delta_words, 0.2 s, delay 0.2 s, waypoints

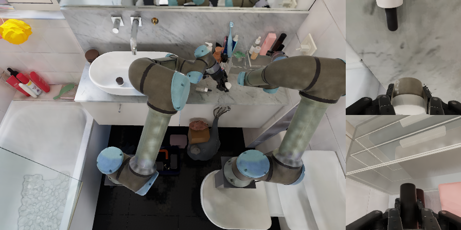R 656 864 876, 38 50 78, -90 0 44, 26. L 340 952 680, 62 76 -18, 28 0 96, 46. Camera 988, 0 89 45, 100 0 0

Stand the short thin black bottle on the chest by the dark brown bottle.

R up 1 tipaway 0 close 26 L right 18 down 31 near 2 tipaway 0 close 40
